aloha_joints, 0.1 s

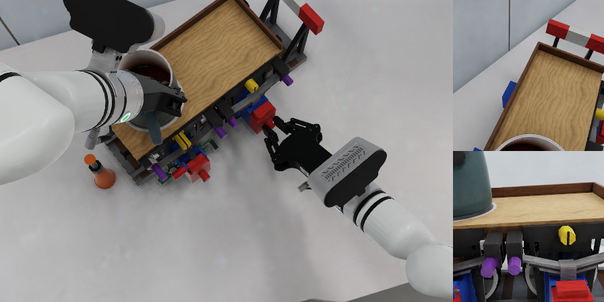R joints 8 100 -143 -76 -82 21 123, 435 -147 68, 84 34 -43, 38 -93 0, 16. L joints -85 -79 157 66 76 42 -187, 476 -6 214, 31 -40 -86, -71 -70 7, 9. Camera 166 10 922, 28 -9 -96, -29 -96 0
[-1.476, -1.384, 2.744, 1.153, 1.331, 0.726, -3.263, 0.14, 0.142, 1.751, -2.500, -1.326, -1.431, 0.361, 2.150, 0.25]

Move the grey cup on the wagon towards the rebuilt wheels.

[-1.475, -1.386, 2.745, 1.154, 1.333, 0.724, -3.264, 0.36, 0.142, 1.751, -2.500, -1.326, -1.431, 0.361, 2.150, 0.24]
